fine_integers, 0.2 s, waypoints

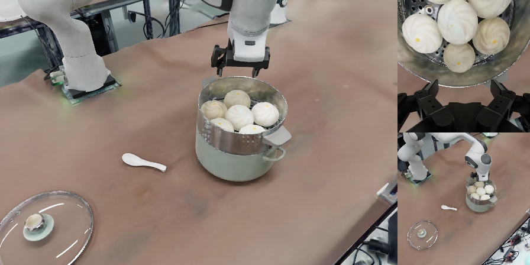R 540 270 251, -27 19 -94, -61 -79 1, 85. Camera 1017 -219 718, -55 42 -72, 59 80 1
53983,26989,25116,-28491,9688,4878,8494

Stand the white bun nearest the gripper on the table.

54316,27750,24664,-28327,9704,4974,8493
